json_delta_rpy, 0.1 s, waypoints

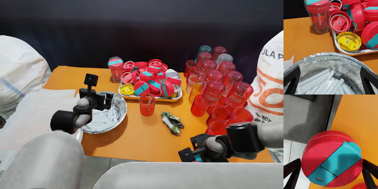R 258 -167 28, 0 0 -100, 97 25 0, 89. L 508 242 125, 88 -22 -43, -25 -97 -1, 89. Base. Camera 64 61 580, 70 0 -72, 1 -100 0

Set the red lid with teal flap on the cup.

{"right": {"position": {"x": -0.1, "y": 0.7, "z": -0.1}, "rotation": {"roll": -0.4, "pitch": 0.2, "yaw": 0.1}, "grip": 0.86}, "left": {"position": {"x": 0.3, "y": -1.0, "z": -0.3}, "rotation": {"roll": 0.0, "pitch": 0.7, "yaw": 0.6}}, "base": {"forward": -0.7, "left": 0.3, "turn_left": 0.0}}
